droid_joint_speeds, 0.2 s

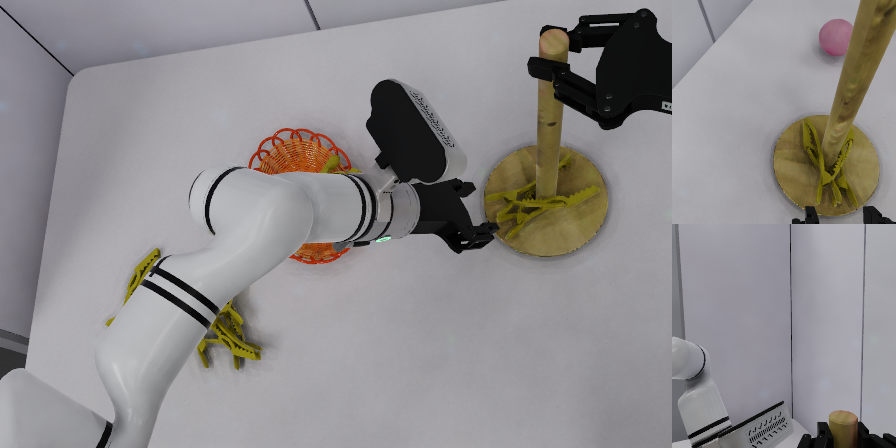R joints 35 112 -62 -52 -82 -79 88, 467 -46 322, 39 91 -9, 92 -40 0, 22. L joints -44 -111 107 58 124 56 -142, 434 26 77, 27 -48 -84, -89 -45 -4, 45. Camera 144 -12 863, 33 22 -92, 2 -97 -22

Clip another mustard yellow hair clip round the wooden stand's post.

[0.00, 0.00, 0.00, 0.00, 0.00, 0.00, 0.00, 1.00, -0.01, 0.07, 0.08, 0.01, -0.08, -0.03, -0.03, 0.28]
